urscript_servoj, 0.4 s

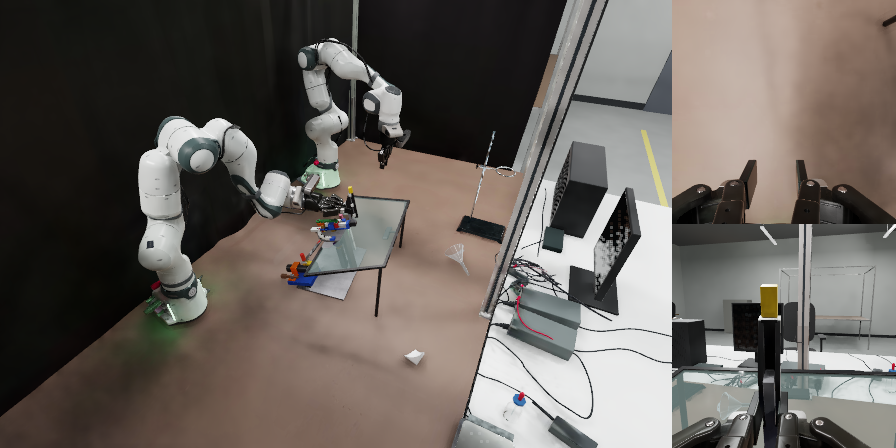R joints 36 12 33 -134 -120 107 144, 413 -27 301, 97 22 -6, 22 -98 0, 16. L joints -20 -24 0 -144 0 117 -21, 375 407 282, -5 1 -100, 4 -100 -1, 36. Camera 954 -1103 1122, -39 70 -60, 88 48 0
servoj([0.6363, 0.2103, 0.5700, -2.3450, -2.0948, 1.8687, 2.5166]) # right
rq_move(208) # right
servoj([-0.3415, -0.4274, 0.0039, -2.5170, 0.0024, 2.0412, -0.3721]) # left
rq_move(151) # left

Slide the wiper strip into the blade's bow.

servoj([0.6224, 0.1781, 0.5720, -2.3355, -2.0297, 1.9269, 2.4613]) # right
rq_move(255) # right
rq_move(153) # left
